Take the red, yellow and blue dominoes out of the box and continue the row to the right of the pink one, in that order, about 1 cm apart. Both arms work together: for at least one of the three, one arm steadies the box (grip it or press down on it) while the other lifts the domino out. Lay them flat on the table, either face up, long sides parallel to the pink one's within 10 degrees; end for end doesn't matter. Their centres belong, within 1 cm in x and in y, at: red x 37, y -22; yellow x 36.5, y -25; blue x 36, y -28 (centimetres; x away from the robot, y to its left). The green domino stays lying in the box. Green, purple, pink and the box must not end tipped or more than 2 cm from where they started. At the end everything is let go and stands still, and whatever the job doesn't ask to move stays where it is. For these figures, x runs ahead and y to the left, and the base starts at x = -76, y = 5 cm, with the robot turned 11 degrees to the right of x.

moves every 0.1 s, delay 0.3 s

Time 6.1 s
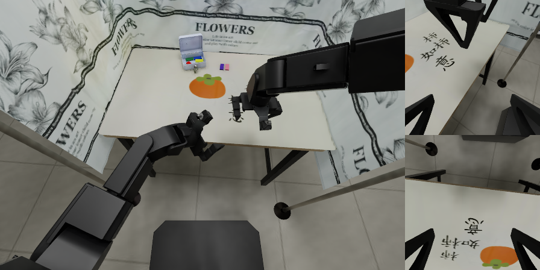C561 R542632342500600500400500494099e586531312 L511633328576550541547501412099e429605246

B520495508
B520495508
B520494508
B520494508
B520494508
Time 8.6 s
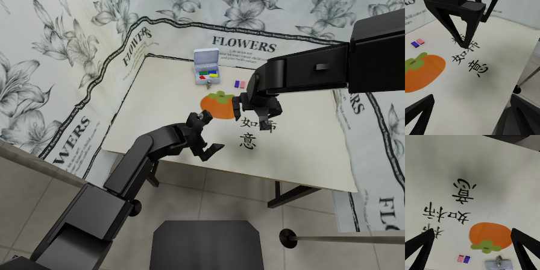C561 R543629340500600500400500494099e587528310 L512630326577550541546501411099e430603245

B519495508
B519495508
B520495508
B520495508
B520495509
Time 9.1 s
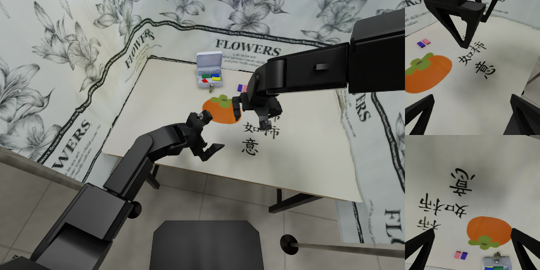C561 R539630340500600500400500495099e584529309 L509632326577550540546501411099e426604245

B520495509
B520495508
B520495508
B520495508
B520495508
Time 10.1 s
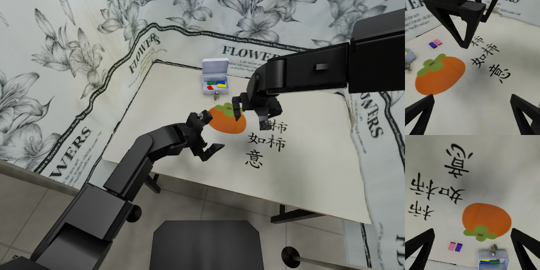C560 R540629342500600500400500494099e585528312 L510631328577550541546501411099e428603247

B520496508
B520496508
B520497509
B520497509
B520497508
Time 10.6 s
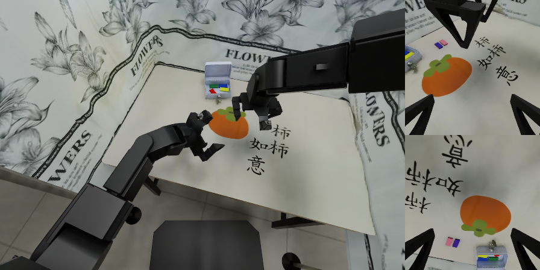C561 R543630341500600500400500494099e588529311 L513631327577550541546501411099e431603246

B520497508
B520497508
B520496508
B520496508
B520496508
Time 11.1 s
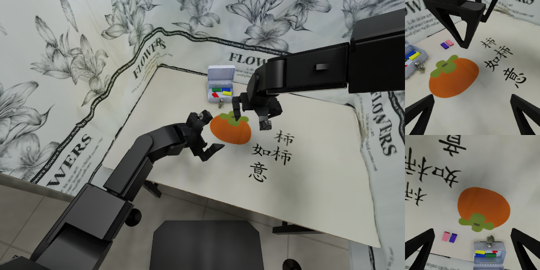C561 R541630341500600500400500494099e586528310 L511631326577550540546501411099e429603246

B520497508
B520497508
B520497508
B521497509
B521497509
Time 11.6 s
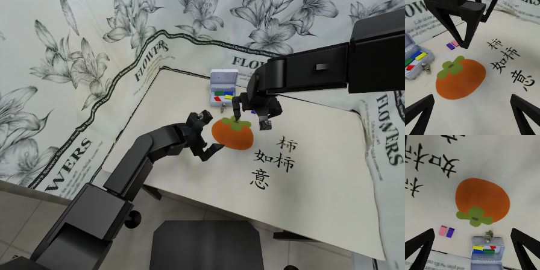C561 R543631341500600500400500494099e588530311 L513632326577550541546501411099e431605246

B521497508
B520496508
B520496508
B520496508
B520497508
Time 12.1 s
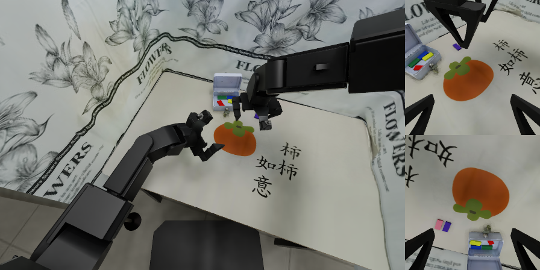C561 R543631340500600500400500494099e588530310 L513632325576550541547501412099e431605244

B520497508
B520497508
B520497508
B520496508
B520496508
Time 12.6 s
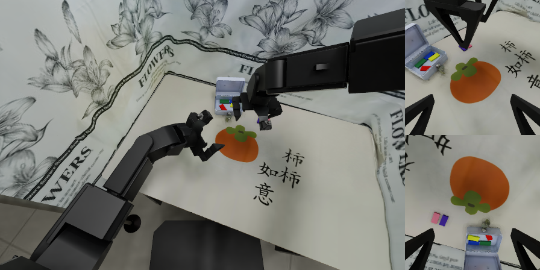C561 R543633339500600500400500495099e587532308 L512634325577550540546501411099e430606245

B520496509
B520497509
B520497508
B521497508
B521496508
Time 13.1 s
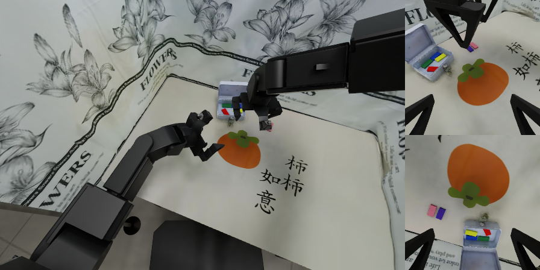C560 R542631342500600500400500495099e587530311 L512632327577550540546501411099e429604247

B521496508
B520496508
B520497508
B520497508
B520497508
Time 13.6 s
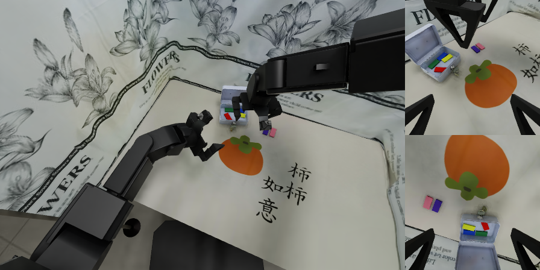C560 R544631341500600500400500493099e588530311 L513632327576550541547501412099e432605245

B520497508
B520496508
B520496509
B520496508
B520496508
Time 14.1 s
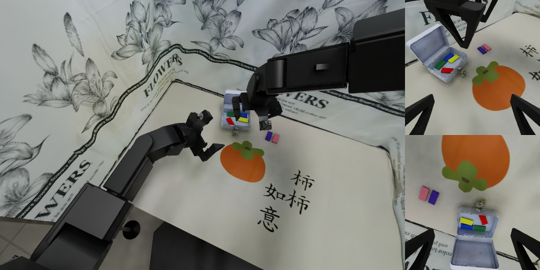C560 R543630342500600500400500495099e588529311 L513631327577550540546501411099e430603247

B521497508
B521497508
B521497508
B520497509
B520496509
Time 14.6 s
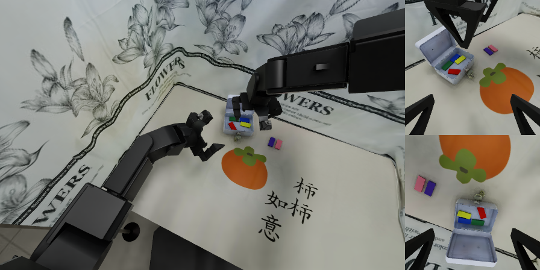C561 R540635339500600500400500494099e585534309 L510636324576550541547501412099e428608243

B520496508
B520496508
B520496508
B520497508
B520497508
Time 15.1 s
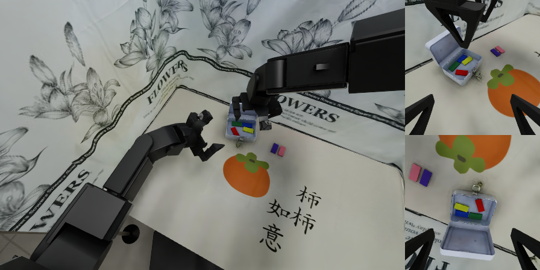C561 R541634337500600500400500495099e586533307 L511635323577550540546501411099e428607243

B516498506
B511499504
B506499502
hold
hold
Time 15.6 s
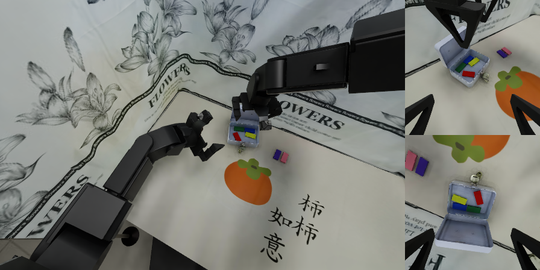C561 R542625338500600500400500493099e587524307 L512626323576550541547501412099e430599241

hold
hold
R497513500503496500460
R495526501506492500460
R494535499506490500460
R494542494505490500468e494536495
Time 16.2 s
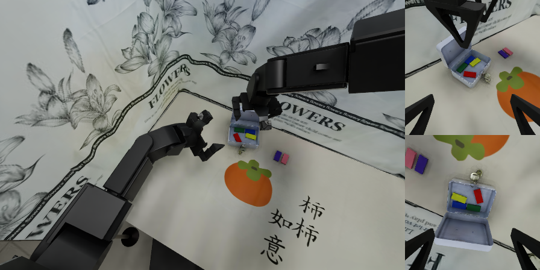C561 R542625338499600503400499492086e587527306 L512626322576550541547501412099e430599241

R494539496506490500484e496536493
R493537498505492502495
R493533503505493501500
R494531506505494501500
R496531505503496500500e490528493
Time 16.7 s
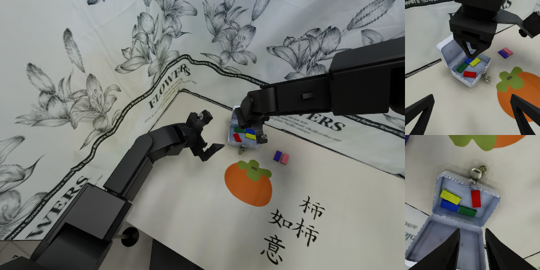C561 R539642337496599514404500473032e584538305 L512626322576550541547501412099e430599241

R502532504e490529492
R500527505
R497518509
R497508508
R499502506
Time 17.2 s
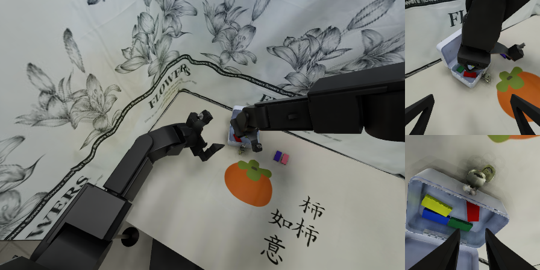C561 R538657338494598517405500468032e581548302 L512626322576550541547501412099e430599241

R498501501
R498501500
R498502500
R498502500
R498501500
R497500500
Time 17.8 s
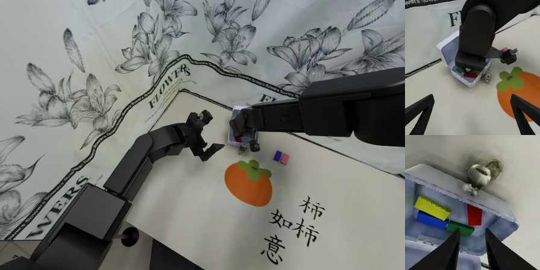C561 R538658341494598519405501468032e578551302 L512626322576550541547501412099e430599241

R498500500
hold
hold
hold
R499506499501499500500
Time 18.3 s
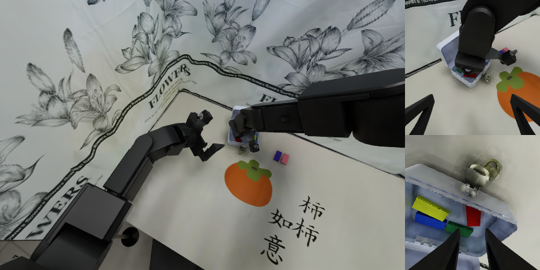C561 R537658341494598519405501468032e577552302 L512626322576550541547501412099e430599241

R499511498
R499516497
R500516500
R503513502
R504509502e499510495
R504505501e502507496
R502503499
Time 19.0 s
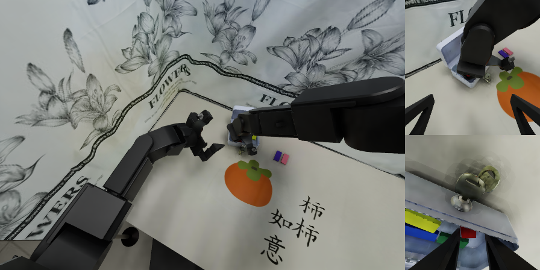C561 R536664340493598518406500467032e575555301 L512626322576550541547501412099e430599241

R503502500
R504502500
R504502500
R504501500
R503501499
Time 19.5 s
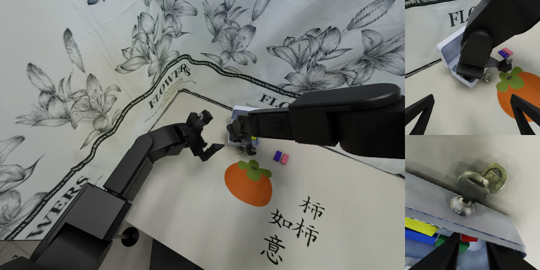C561 R536665341494598520406501466032e574557300 L512626322576550541547501412099e430599241

R503501499
R502501499
R502501499
R502501499
R501501499
hold
R500501499500499500481
R500501499500499500481
R500501500500500500489
R499500500500500500494
R501501500500500500494
R501501500500500500494
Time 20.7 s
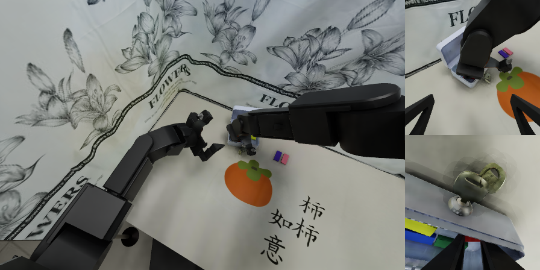C561 R536665341493598519406500466019e575557300 L512626322576550541547501412099e430599241

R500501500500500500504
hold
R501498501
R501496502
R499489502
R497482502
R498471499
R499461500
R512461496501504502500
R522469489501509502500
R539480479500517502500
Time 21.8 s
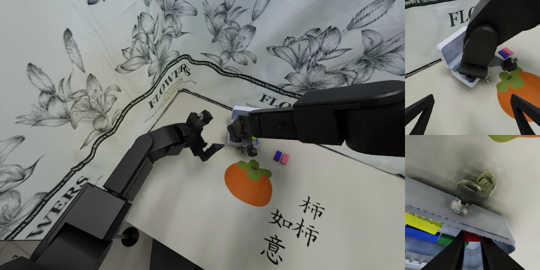C561 R537659339495598518405502468019e580554299 L512626322576550541547501412099e430599241

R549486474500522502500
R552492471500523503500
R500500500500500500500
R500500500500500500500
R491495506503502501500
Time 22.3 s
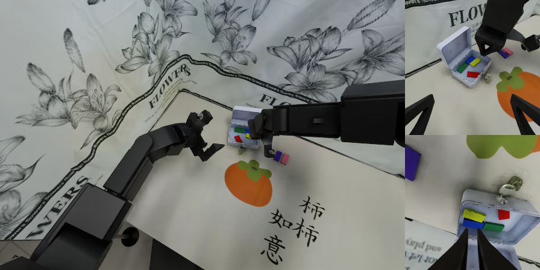C561 R560651331502598521400502500012e597548296 L512626322576550541547501412099e430599241

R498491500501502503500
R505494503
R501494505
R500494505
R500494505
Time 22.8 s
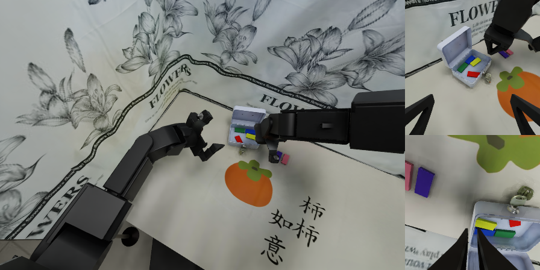C561 R560657331503598520400502502012e600554293 L512631324577550539545501411099e429604245

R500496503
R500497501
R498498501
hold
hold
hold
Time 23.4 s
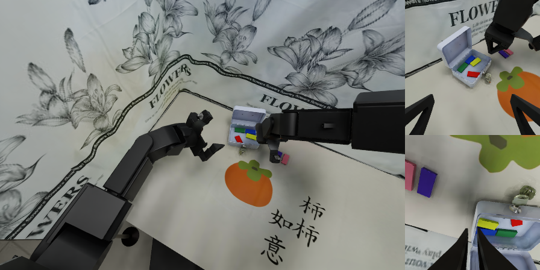C561 R560656331502598520400502503012e600554294 L512631324577550539545501411099e429604245

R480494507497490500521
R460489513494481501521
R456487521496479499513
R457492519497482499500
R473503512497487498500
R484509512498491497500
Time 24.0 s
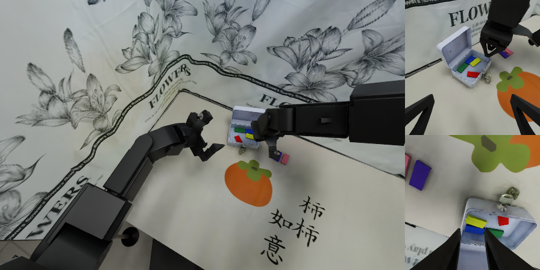C561 R549647333497599513402499482032e596546297 L512626322576550541547501412099e430599241

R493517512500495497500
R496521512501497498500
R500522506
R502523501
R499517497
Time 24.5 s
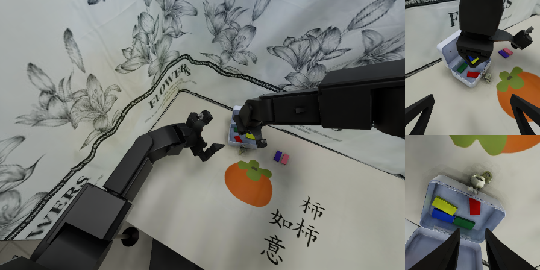C561 R540649339495599510405498468032e584546302 L512626322576550541547501412099e430599241

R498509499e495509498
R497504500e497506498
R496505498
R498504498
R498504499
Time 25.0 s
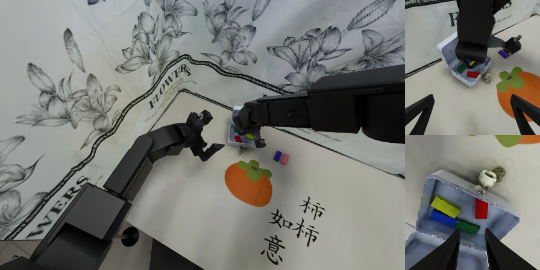C561 R541654340497599510406501467032e581549302 L512626322576550541547501412099e430599241

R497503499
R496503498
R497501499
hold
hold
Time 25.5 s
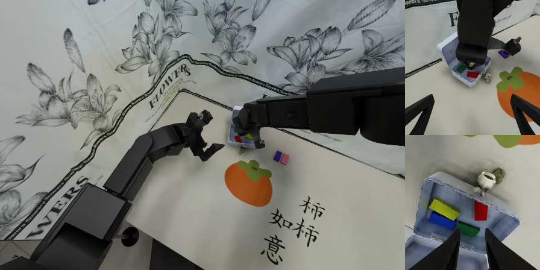C561 R541655339497599510405501468032e581550302 L512626322576550541547501412099e430599241

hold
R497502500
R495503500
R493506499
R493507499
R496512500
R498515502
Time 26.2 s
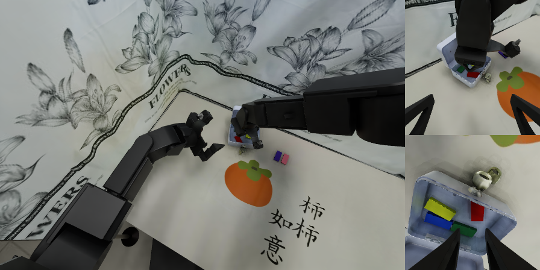C561 R539656339497600510406501467032e580551302 L512626322576550541547501412099e430599241

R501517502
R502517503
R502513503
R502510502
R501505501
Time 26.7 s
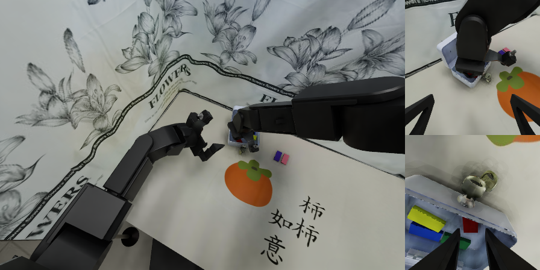C561 R537662338497600508406500467032e575555301 L512626322576550541547501412099e430599241

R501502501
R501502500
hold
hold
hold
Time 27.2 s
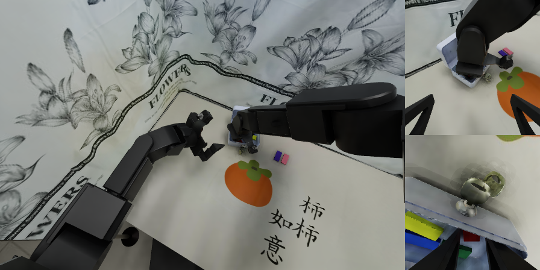C561 R538665339497600509406501467032e573557300 L512626322576550541547501412099e430599241

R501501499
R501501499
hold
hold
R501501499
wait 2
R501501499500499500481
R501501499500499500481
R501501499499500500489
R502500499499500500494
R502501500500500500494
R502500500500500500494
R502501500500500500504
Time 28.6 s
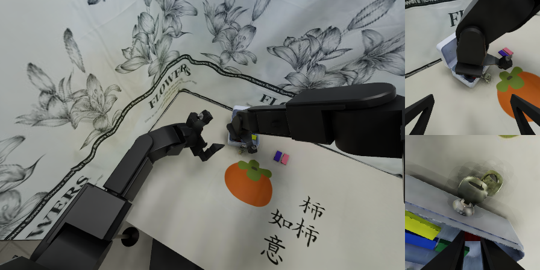C561 R537665339496599509406500466019e573557300 L512626322576550541547501412099e430599241

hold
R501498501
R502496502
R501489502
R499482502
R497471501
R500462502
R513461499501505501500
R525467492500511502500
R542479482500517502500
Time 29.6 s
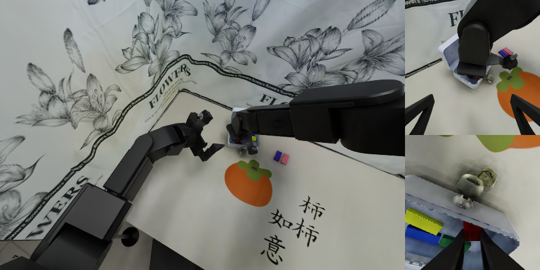C561 R537661337498600509406501466019e577555300 L512626322576550541547501412099e430599241

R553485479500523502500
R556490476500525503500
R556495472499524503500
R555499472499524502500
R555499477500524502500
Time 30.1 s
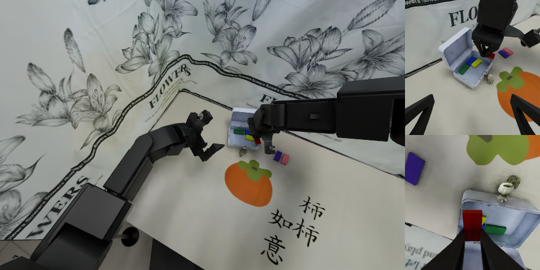C561 R560655332502599511400502503019e598553295 L512631324577550539545501411099e429604245

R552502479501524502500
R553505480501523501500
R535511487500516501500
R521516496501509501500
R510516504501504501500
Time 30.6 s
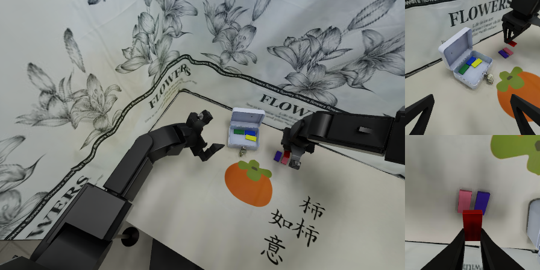C561 R586658318504600508410500543019e616555280 L512631324577550539545501411099e429604245

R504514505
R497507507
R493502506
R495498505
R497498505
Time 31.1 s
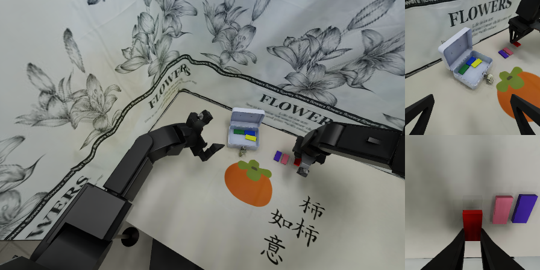C561 R594661315506600508413501549019e620553275 L512626322576550541547501412099e430599241

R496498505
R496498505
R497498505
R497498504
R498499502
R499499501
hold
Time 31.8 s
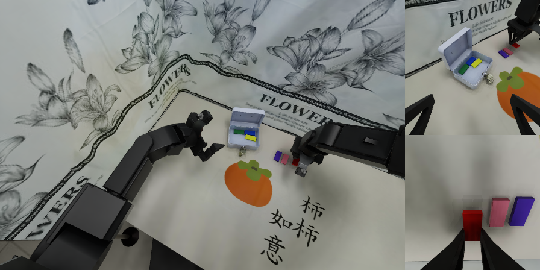C561 R594661316505600508413501549019e619554276 L512626322576550541547501412099e430599241

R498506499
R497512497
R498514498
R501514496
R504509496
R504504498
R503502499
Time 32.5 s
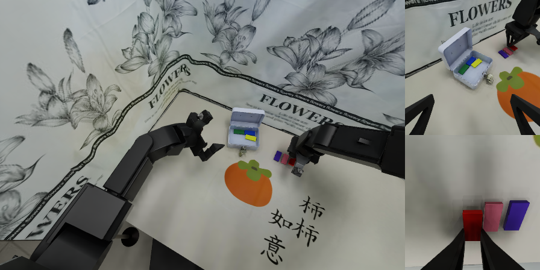C561 R591665316503600508413499549019e617556276 L512626322576550541547501412099e430599241

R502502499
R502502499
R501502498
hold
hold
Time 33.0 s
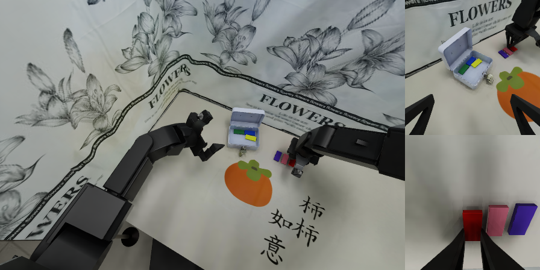C561 R592665316504600508413500549019e617557276 L512626322576550541547501412099e430599241

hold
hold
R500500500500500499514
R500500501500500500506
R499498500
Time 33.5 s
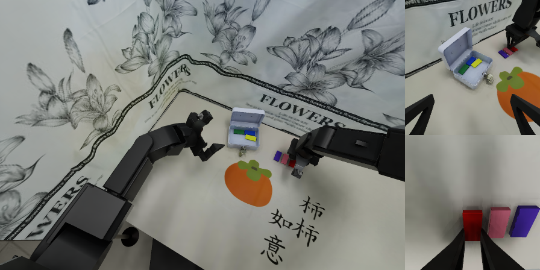C561 R592666316504600508413500549019e617557276 L512626322576550541547501412099e430599241

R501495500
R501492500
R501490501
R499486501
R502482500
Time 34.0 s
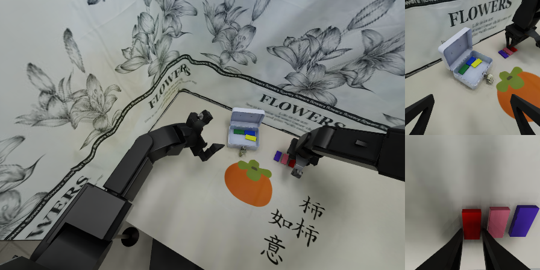C561 R592666316505600508413500549025e617557276 L512626322576550541547501412099e430599241

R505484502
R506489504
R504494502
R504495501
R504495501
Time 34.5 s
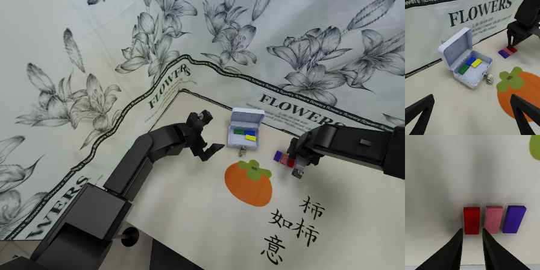C561 R591662315504600508412500547025e618555276 L512626322576550541547501412099e430599241

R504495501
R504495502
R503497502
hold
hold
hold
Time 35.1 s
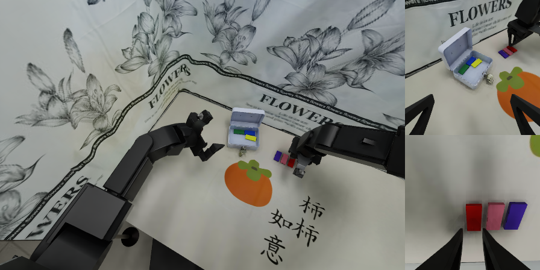C561 R592661315504600508412500548025e619554275 L512626322576550541547501412099e431599241

R499487501 L507508506500500500460
R498475502501499499500 L515515512500500500460
R481472513503497499500 L521520516499501501460
R463477520504495500500 L522518517499501500460
R444485526505493500500 L520519517499500500460
R427491531505490500500 L518522516499500501467
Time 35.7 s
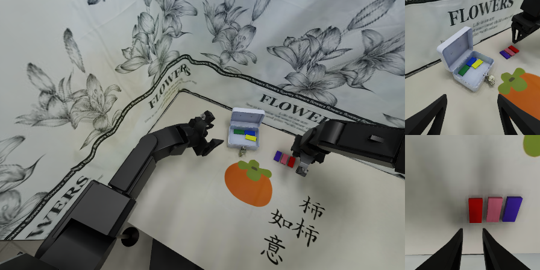C561 R592655315506599508413502548025e620552276 L515630324577549541547500412057e433599243

R421495534506489501500 L520522515499501501487
R429496535507490499500 L520521516
R445503530505493497500 L517520515
R453507529505494497500 L515521512
R473517522503496497500 L512522508
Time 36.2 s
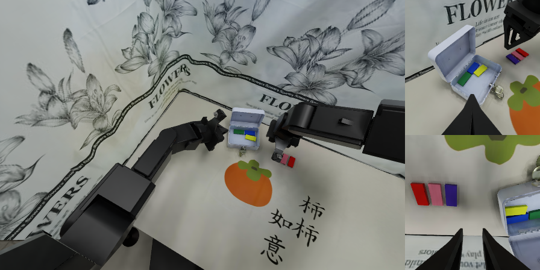C561 R567648328506598517408499538025e608553286 L524638332578548541546500411000e441598254

R488524515501498497500 L510522506
R505526510500500496500 L508521504
R506524506500501497500 L507520504
R502515501 L504512503
R497512496 L502506501
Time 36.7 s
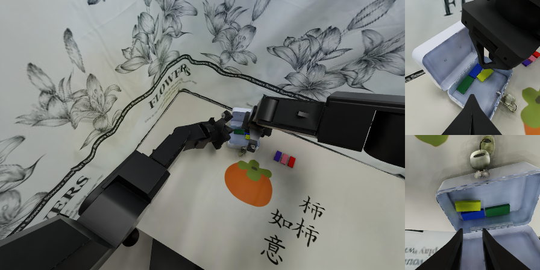C561 R551652340506597524405498532025e592557294 L531646337578548541547500412000e448595262

R494508495 L501500502
R495507496 L501500502
R494506496 L501500502
R495507496 L501499502
R495506496 L501499501
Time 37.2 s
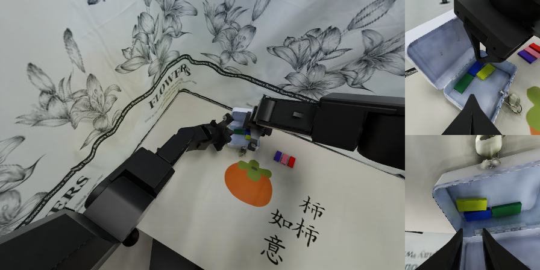C561 R553655342508597525406499534025e589558294 L532651338577549540547499412000e451594265

R499504497
hold
hold
hold
R500502498500499500500 L500506499
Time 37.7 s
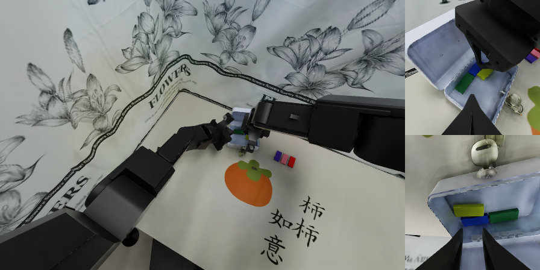C561 R551656341508597524405500533025e588559294 L532651338577549540546500411000e451593265

R500504496499497500500 L499511497500498500500
R500507495 L498515493
R501509495500498500500 L497516490
R501513499 L495516489
R501516500 L494516488
R501515501 L494515488
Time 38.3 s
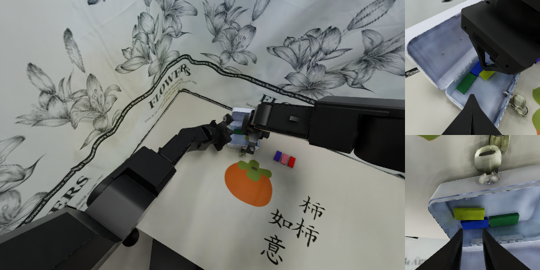C561 R551658340508597524405500530025e588560294 L532652339577548542548501412000e452593266

R500511501 L492518486
R499507500499500500500 L492517486497499502500
R498503499498499500500 L493515488497499502500
R493503498497495500500 L495510491
R488503497495491501500 L495508492
